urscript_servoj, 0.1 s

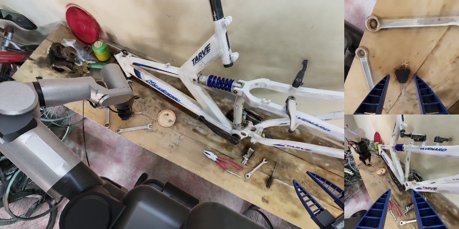R joints -28 -164 59 -135 -45 -65 -40, 279 -214 345, 52 75 -42, 82 -57 0, 41. L joints 82 122 66 -113 -85 -63 116, 282 405 32, -7 11 -99, 84 54 0, 48. Camera 148 96 809, 27 14 -95, 46 -89 0
servoj([-0.4901, -2.8648, 1.0315, -2.3570, -0.7836, -1.1311, -0.6976]) # right
rq_move(152) # right
servoj([1.4282, 2.1361, 1.1516, -1.9739, -1.4755, -1.1053, 2.0237]) # left
rq_move(134) # left

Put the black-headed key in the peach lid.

servoj([-0.4922, -2.8637, 1.0317, -2.3570, -0.7820, -1.1295, -0.6956]) # right
rq_move(153) # right
servoj([1.4634, 2.1689, 1.1316, -1.9544, -1.4930, -1.0573, 2.0094]) # left
rq_move(144) # left
